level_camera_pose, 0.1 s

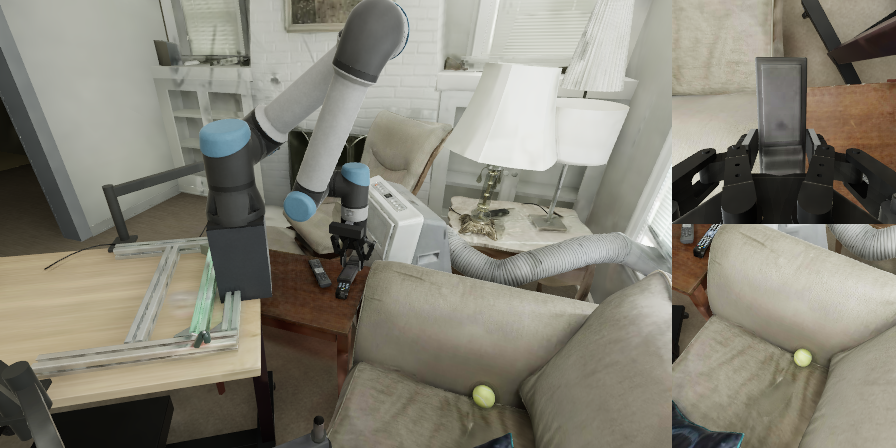R 49 602 864, -1 100 -4, -93 0 36, 42. Camera 866, 0 48 88, 100 0 0
R512650466499600496407500536042

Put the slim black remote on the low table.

R510648467499600497407500536002
